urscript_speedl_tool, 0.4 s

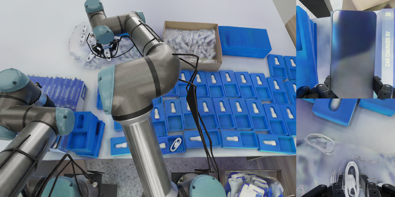R -220 808 676, 0 100 0, -93 0 -37, 37. L -384 745 272, 0 100 0, -99 0 11, 77. Camera 849, 1 90 44, 100 -1 0

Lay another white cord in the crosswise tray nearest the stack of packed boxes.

speedl(in_tool([-0.002, 0.001, -0.006, 0.00, 0.01, 0.00]), a=5) # right
rq_move(255) # right
speedl(in_tool([0.001, 0.000, -0.007, 0.00, 0.00, 0.00]), a=5) # left
rq_move(0) # left
